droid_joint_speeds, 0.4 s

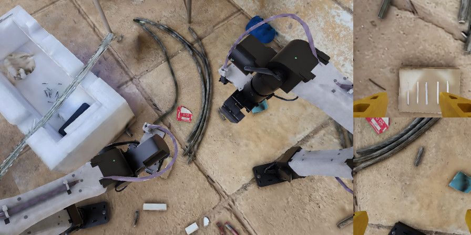R joints 32 78 79 -82 0 0, 210 -223 211, 14 9 -99, 53 -85 0, 94. L joints -70 84 55 -41 -14 -30, 147 71 99, 34 -22 -91, -60 -80 -3, 49. Camera -3 -1 796, 33 -4 -94, -21 -98 -3

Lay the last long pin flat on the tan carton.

[0.00, 0.00, 0.00, 0.00, 0.00, 0.00, 0.00, 0.00, -0.22, 0.00, 0.01, 0.01, 0.00, 0.00]
